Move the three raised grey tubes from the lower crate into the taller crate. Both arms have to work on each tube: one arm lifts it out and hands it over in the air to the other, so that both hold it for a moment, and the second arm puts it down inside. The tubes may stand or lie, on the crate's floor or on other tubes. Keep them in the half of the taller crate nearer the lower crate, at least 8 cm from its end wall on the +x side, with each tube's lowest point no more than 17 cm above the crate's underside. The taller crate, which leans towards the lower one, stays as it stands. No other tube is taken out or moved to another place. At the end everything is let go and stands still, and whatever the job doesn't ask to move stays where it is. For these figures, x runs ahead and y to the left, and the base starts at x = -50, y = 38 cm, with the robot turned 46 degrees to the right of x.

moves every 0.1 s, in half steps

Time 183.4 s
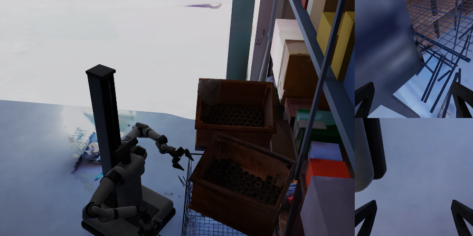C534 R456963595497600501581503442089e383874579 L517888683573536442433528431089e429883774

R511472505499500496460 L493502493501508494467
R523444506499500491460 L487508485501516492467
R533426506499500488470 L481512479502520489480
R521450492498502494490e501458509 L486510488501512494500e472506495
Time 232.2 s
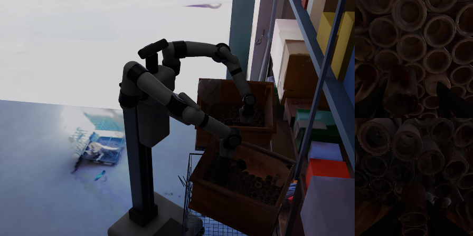C534 R545796566480597516494515401027e497698570 L590801656503589545513455588054e553687676

R512430486502498496490 L499442470
R518412484505498491490 L500432464
R517412479512498483490 L499412457488498504500
R517420476516498475490 L499398453481498508500
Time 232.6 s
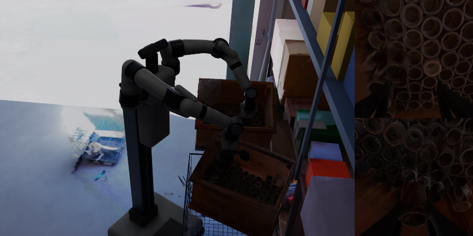C534 R548781564486597522498522402027e493689567 L588788649500591542514459590054e551681677

R516428475519496470490 L501386453473498511500
R516430475520496467490 L500384454468498515500
R516432482521496466490 L498386456467496516500
R514434489521496466490 L503390462467496513500
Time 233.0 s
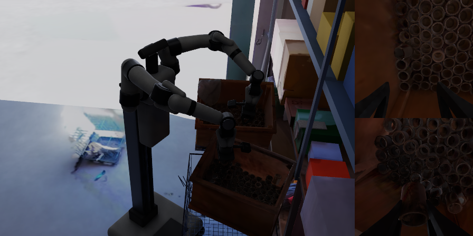C534 R551770561507593536508535407027e481681560 L586767640489597522517480597054e546674683

R510440500521496466490 L499402463467496513500
R508442507521496466490 L493410462467496516500
R505446516522496467490 L490424465468498518500
R504448525524494466490 L488434466467498516500
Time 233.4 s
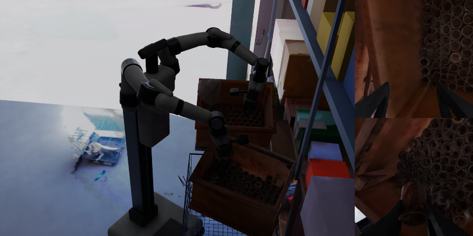C534 R553760564525583549520545413027e469677555 L584751632477597500516504599054e544672686

R502450532524494466490 L485448468467496516500
R500452533522496467490 L484458470465496517500
R502452534522496467490 L481466469465496520500
R500452536524494466490 L478472472465496520500
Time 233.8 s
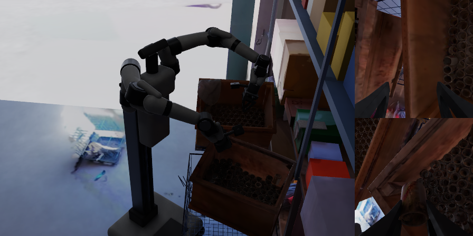C534 R553752571540567562536551422027e458676552 L580744626465591477513528595054e544673689

R499456534524494466490 L479470470465496520500
R498456532524494466490 L479468470465498520500
R497456535524494466490 L478468469465498520500
R497456535522494467490 L478470469465496520500
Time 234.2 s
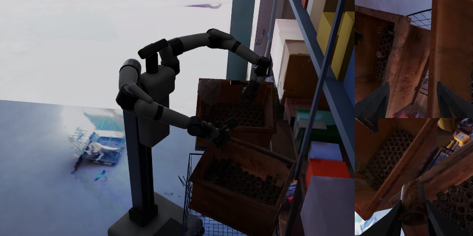C534 R553744579551546573551552432027e450678549 L576738620454578457506551586054e545676691

R497456535524494469490 L478470472465496520500
R499456534525494467490 L474468470464498518500
R497456535524494466490 L475468469465498520500
R497456535522494467490 L476470473465500520500
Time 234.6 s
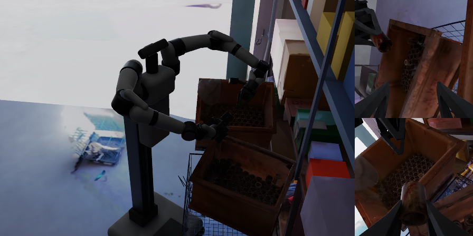C534 R553736586555521581566549442027e446683547 L571732614446558439496571570054e547679693

R497456535522494467490 L475474471465498520500
R499456534522494467490e492538483 L472478471466498519500
R496474521515496480490e494528487 L485488484481500512500
R495492507505498493490 L488492484483500511500e510524513
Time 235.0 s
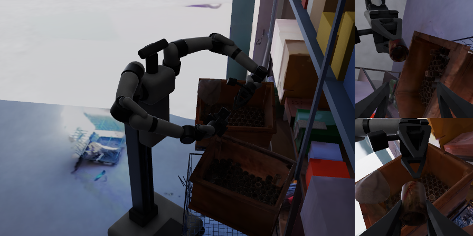C534 R553730592555502584575543450027e445688544 L567728609441539429487582556054e549683694

R498496497 L483488478479500512500e511528514
R499494498 L480494478480498513500
R499494498 L488506484486496511500
R499494498 L493496485488496507500
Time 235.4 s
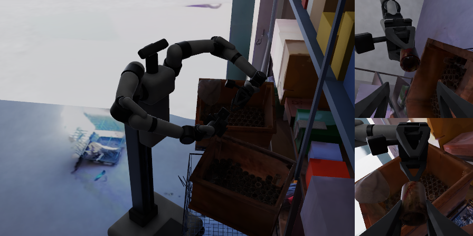C534 R553730592555502584575543450027e445688544 L563727605438524425481587544054e550688696

R499496498 L495494487489498506500
R499496498 L496498488492498503500
L496498488492498503500
L494496489492498503500
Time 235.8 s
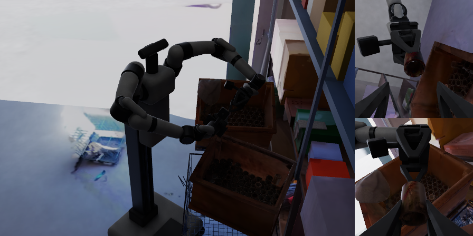C534 R553729592555502584575543450027e445688544 L561726603438518424478589539054e551690696

L498496491492498503500
L498496491492498503500
L499498493
L499500496
